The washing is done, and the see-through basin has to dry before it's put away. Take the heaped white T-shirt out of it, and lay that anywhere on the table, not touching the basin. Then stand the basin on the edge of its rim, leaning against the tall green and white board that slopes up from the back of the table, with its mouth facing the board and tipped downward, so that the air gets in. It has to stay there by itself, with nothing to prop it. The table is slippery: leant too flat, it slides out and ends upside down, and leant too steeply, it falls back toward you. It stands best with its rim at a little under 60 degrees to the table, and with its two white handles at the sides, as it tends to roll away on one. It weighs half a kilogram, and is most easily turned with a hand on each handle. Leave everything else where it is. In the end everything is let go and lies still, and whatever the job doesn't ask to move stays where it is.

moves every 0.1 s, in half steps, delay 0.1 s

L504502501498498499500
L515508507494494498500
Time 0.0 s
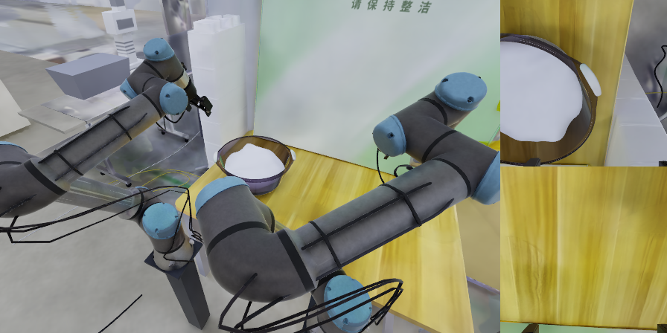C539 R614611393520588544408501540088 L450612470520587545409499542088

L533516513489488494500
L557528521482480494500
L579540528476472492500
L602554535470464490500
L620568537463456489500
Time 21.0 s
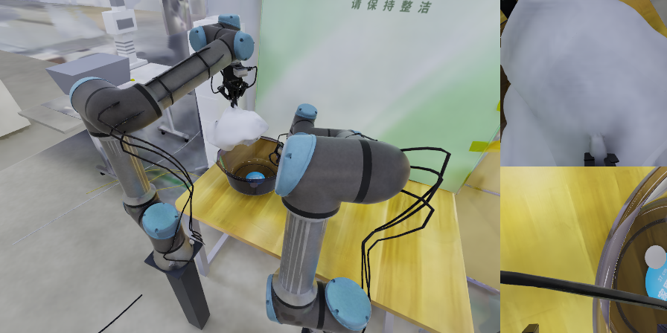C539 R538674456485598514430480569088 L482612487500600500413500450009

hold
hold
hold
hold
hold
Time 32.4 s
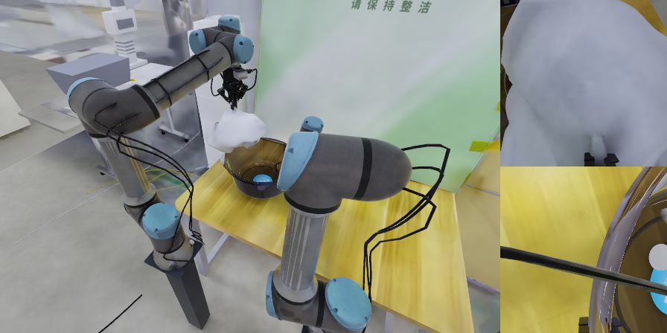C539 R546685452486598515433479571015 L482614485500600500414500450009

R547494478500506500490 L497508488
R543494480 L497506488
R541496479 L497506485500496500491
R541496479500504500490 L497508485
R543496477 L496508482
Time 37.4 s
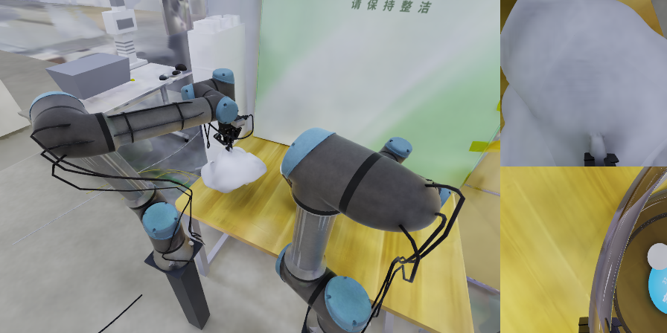C539 R610685419489598518450479584015 L476651460500600500425500434009

R543496480500504500490 L498550499
R543496480 L498550499
R543496480500504500490 L500550500
R544498479500506500490 L500552500
R544498479 L500552500
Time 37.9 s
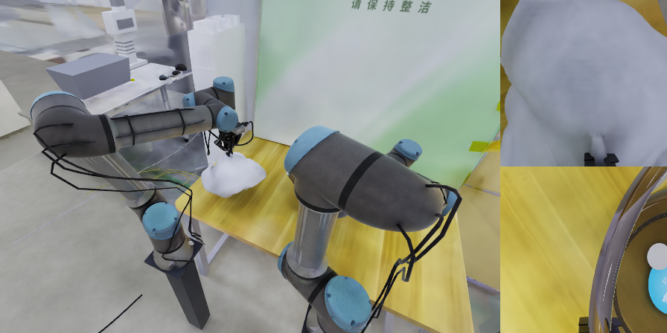C539 R616684416490598518452479585015 L476658460500600500425500434009

R544498479 L500552500
R544498479500504500490 L500552500
R543498480 L500550500
R532498484 L500538500
R531498486501504498490 L498536499
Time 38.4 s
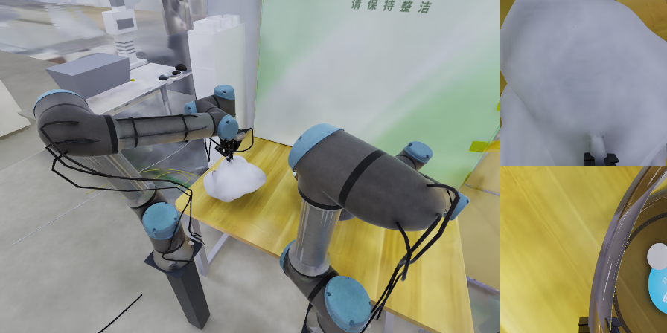C539 R622684413490598518454479586015 L477666460500600500425500434009

R528498486 L498534499
R529498485 L498534499
R530500488 L500532500
R528500486500504500490 L500532500
R527500488 L500530500
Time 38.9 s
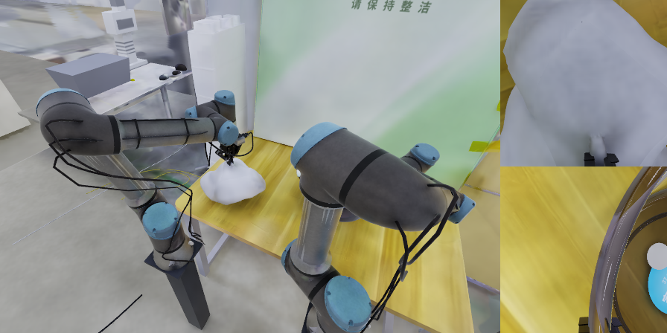C539 R625685411490598519455479587015 L476670460500600500425500434009

R524500488 L500528500
R523500490 L500524500
R520500490 L500522500
R519500492 L498520499
R516498492 L498518499
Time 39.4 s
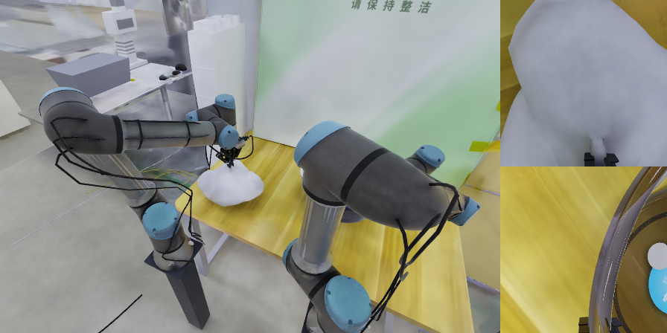C539 R629685410490598519456479587015 L477674460500600500425500434009

R515498494 L498518499
R513498493500502500490 L500516500
R512498494 L500514500
R512498494 L500514500
R511498496 L500512500
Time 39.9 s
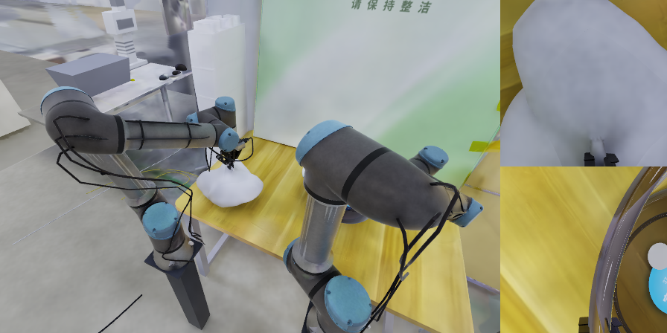C539 R630685409490598519457479587015 L477676460500600500425500434009

R511498496 L498512499
R511500496 L498512499
R511500496 L498510499
R511500496 L498510499
R511498496 L500510500
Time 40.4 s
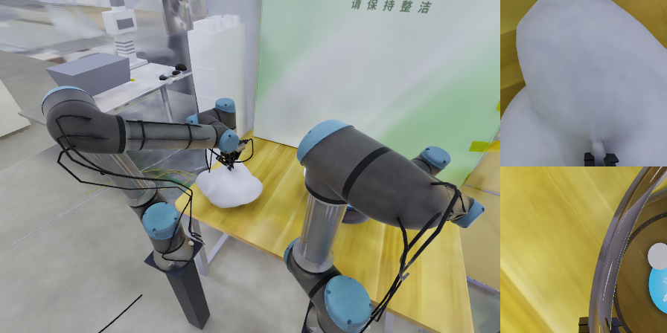C539 R631685408490598519457479588015 L476677460500600500425500434009

R511498496 L500510500
R509498495500502500490 L500510500
R509498495 L500510500
R508498496 L498510499
R507498498 L498508499
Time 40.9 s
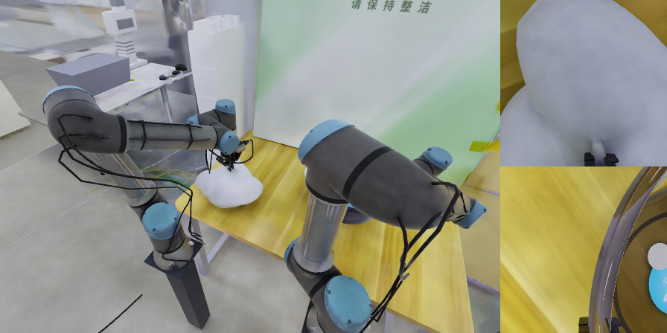C539 R632685408490598519457479588015 L477678460500600500425500434009

R507498498 L498506499
R504498498 L500504500
R504498498
hold
hold
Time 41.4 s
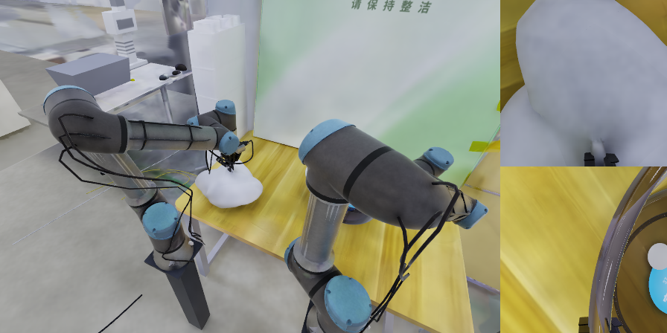C539 R633685407490598519458479588015 L476679460500600500425500434009

hold
hold
hold
hold
hold
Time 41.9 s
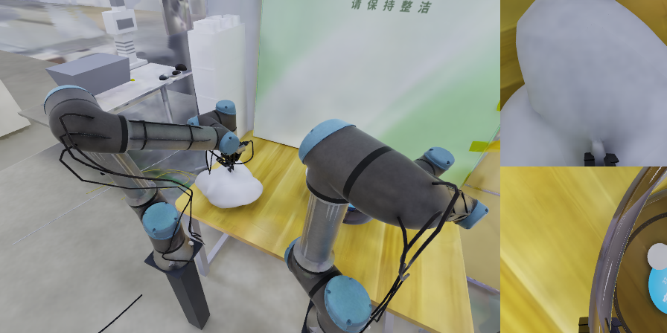C539 R633685407490598519458479588015 L476679460500600500425500434009

hold
hold
hold
hold
hold
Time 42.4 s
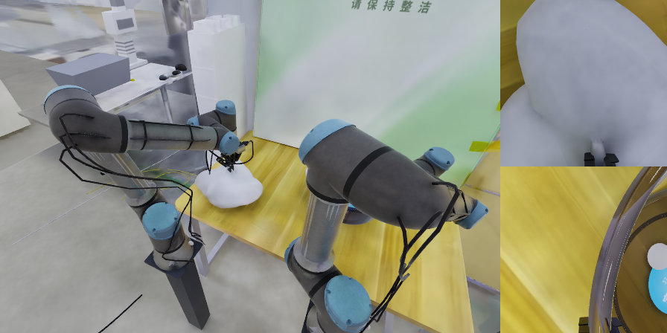C539 R633685407491598519457479588015 L476679460500600500425500434009

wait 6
R499500502 L500500500500498500537
R499502504500502500490 L500500500500498500537
R499502504 L500488500500494500537
R499502504 L502476501500492500537
L503464502500490500528
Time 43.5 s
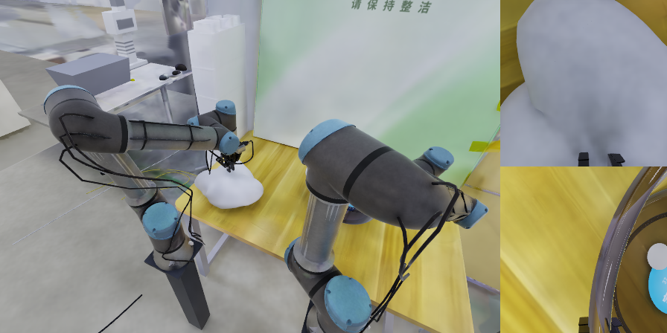C539 R633685408491598519458479588015 L476679460500600500426500433034

R499502502500502500490 L505456504500488500512
R499502502 L505454504500488500500
L505452504500488500500
L505458504500490500500
R499500502 L505458504500490500500
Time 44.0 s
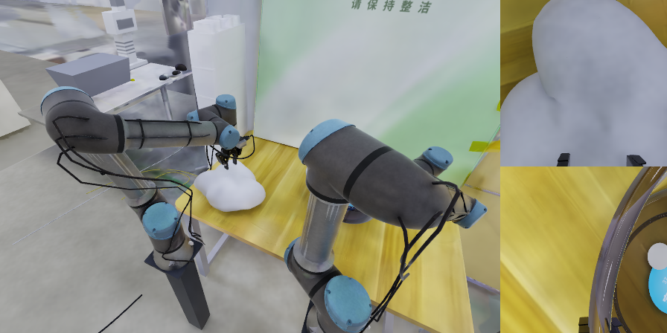C539 R633685408491598519459479589015 L477672461500600500430500428046

R499500502500502500490 L506458502500490500500
L506454502500488500500
L506452502500488500500
R500500503 L505450504500488500500
L505450504501486498500
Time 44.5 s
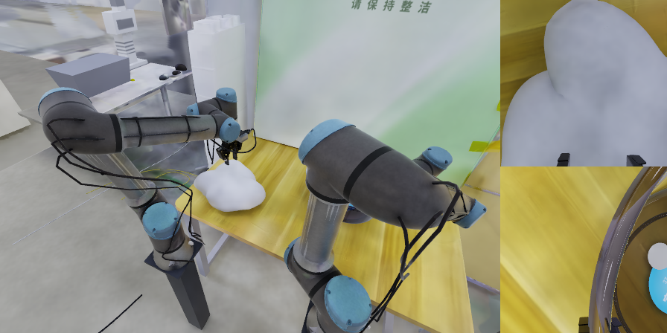C539 R633685408491598519459479589015 L478666461499600500434500425046

L505458504501490498500
L505458504501488498500
R500498503 L505458504500488500500
R500498503500502500490 L505454504500488500500
L505452504500488500500
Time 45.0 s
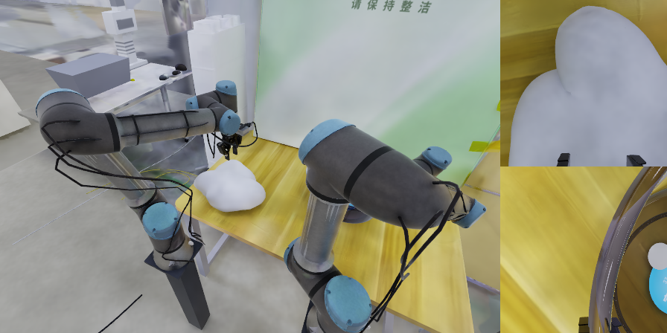C539 R633685409491598519460479589015 L478659461500600500439500420046

L506454502500488500500
L506456502500488500500
R499500502 L506458502500490500500
L505462504500490500500
L505464504500492500500
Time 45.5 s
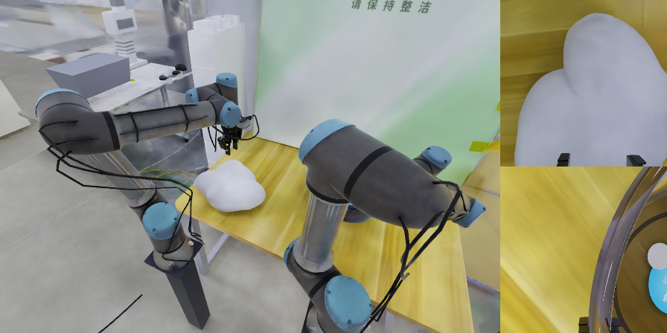C539 R633685409491598520461479589015 L479653462500600500444500417046

L503468502500492500500
L503472502500492500500
R499500502 L503474502500494500500
R499500502 L503476502
R499500502500502500490 L503480502500494500500
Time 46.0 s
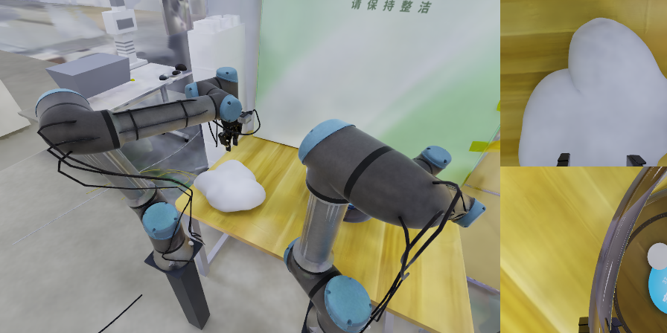C539 R633685409492598520460479589015 L479648462500600500448500415046

R500500500 L503482502
R500500500 L502484501
R502502501 L502486501
L502488501500496500500
L502488501
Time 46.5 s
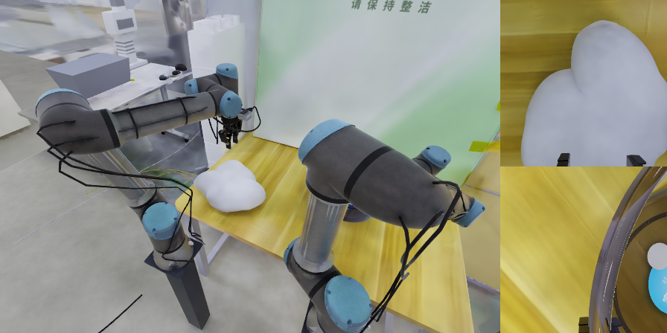C539 R633685409492598520461479590015 L480645462500600500449500414046

L502490501
L502490501
L502490501
L502492501500498500500
L502492501
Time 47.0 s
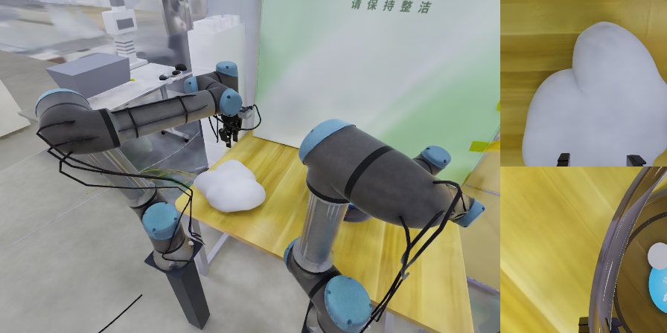C539 R633685410492598520461479590015 L480644462500600500451500413046

L502492501
L502492501500496500500
L502492501
L503492500
L503492500
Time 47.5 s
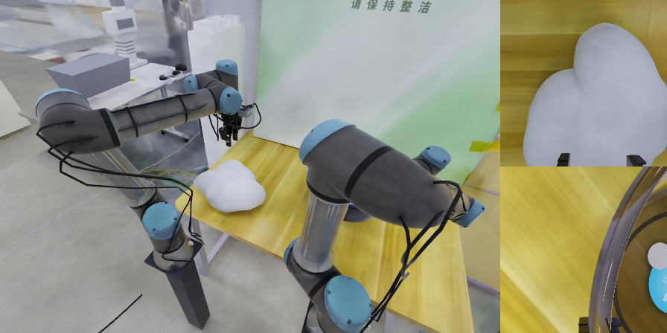C539 R633685410492598520461479590015 L480643462500600500452500412046

L502494501
L502494501
hold
hold
hold
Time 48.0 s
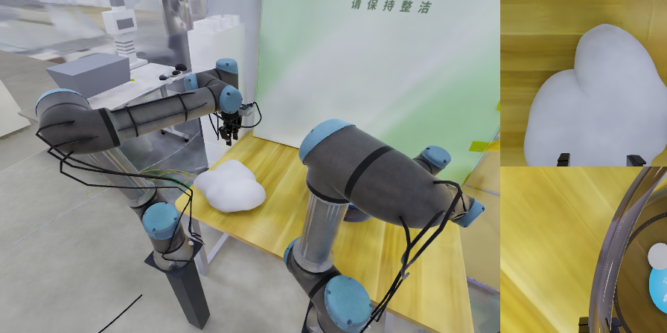C539 R633685409492598520461479590015 L480642462500600500452500412046

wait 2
L504504498497498500500
L510510490491498498500
L521520479484496498500
L536530462474494495500
L553540447463492492500
L570548432452488491500
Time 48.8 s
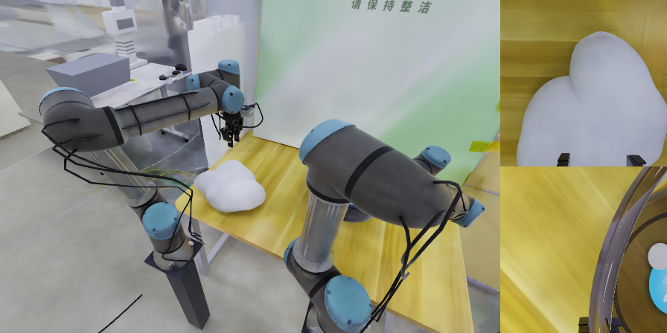C539 R633685409492598520461479590015 L483644460501600493454494411046

L584552421441484488500
L597550410431480488500
L609546405423476486500
L620540403417470487500
L629530408411466484500
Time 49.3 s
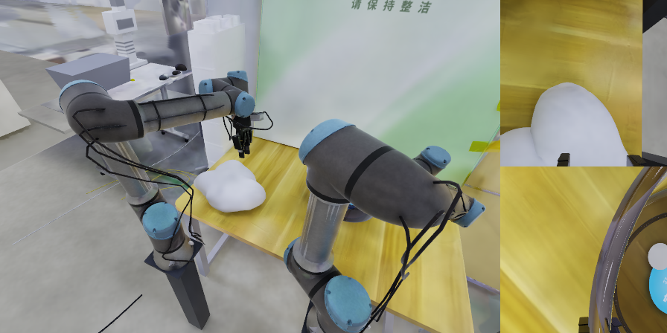C539 R633685409492598520461479590015 L497652447510591461461467414046

L640520416407460486500
L646508431403456486500
L653500451401450487500
L656492474401446487500
L658488501403444488500
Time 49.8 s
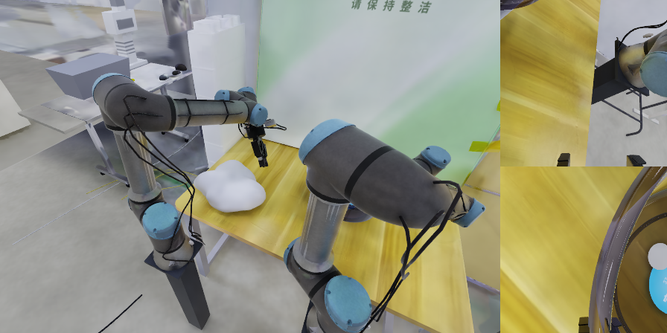C539 R633685409492598520461479590015 L519654435528561426474431433046

L657488525405440490500
L652492551406440491500
L644498573410438492500
L633504592416438494500
L619514607422440496500
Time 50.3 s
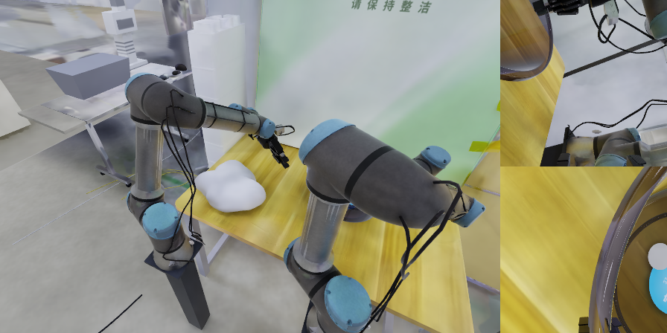C539 R633685409492598520461479590015 L542653441555520419486406467046

L605520616430444496500
L589528617437448497500
L573532612444454497500
L558532602453458499500
L544530587463466499500
